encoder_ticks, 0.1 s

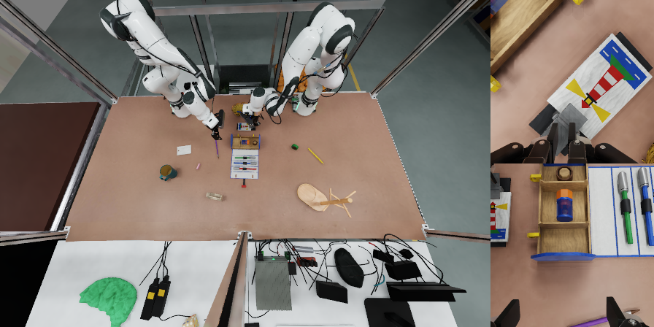R joints 49 -4 -2 -149 29 156 -66, 318 -151 146, 1 31 -95, 100 -3 0, 88. L joints -45 15 -22 -143 4 161 -22, 171 72 42, -6 -10 -99, -74 -66 11, 14. Camera 859 38 1039, -33 -2 -94, 0 100 -2
2609,1999,2030,355,2378,3825,1301,88,1538,2223,1802,416,2095,3875,1799,14

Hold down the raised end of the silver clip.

2619,1973,2078,343,2315,3817,1418,88,1541,2187,1798,375,2063,3900,1738,15
